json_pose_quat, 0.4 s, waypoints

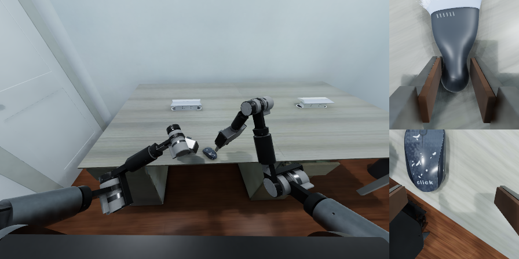R 594 -149 93, 21 16 -97, 61 -79 0, 74. L 624 37 23, 39 -17 -91, -39 -92 0, 24. Base. Head 0 42. Camera 131 -1 625, 75 1 -66, 1 -100 0
{"right": {"position": [0.594, -0.149, 0.093], "rotation": [0.043, -0.938, -0.322, -0.124], "gripper": 0.074}, "left": {"position": [0.624, 0.037, 0.023], "rotation": [0.044, 0.956, -0.196, 0.212], "gripper": 0.024}, "base": [0.000, 0.000, 0.000], "head": [0.000, 0.730]}

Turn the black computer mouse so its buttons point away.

{"right": {"position": [0.597, -0.133, 0.089], "rotation": [0.030, -0.943, -0.319, -0.088]}, "left": {"position": [0.621, 0.037, 0.040], "rotation": [0.050, 0.951, -0.225, 0.208], "gripper": 0.017}, "head": [0.000, 0.729]}
